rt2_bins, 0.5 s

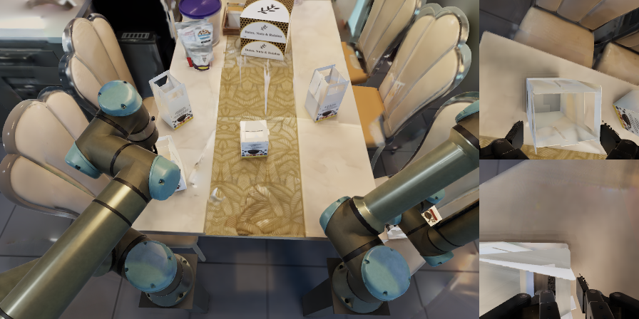R 264 -533 -187, -1 0 -100, -14 99 0, 27. L 325 331 242, 26 8 -96, 93 26 27, 87. Camera -146 49 942, 53 3 -85, 3 -100 -2

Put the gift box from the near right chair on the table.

0 136 130 130 128 128 128 179 128 128 128 128 128 128 1
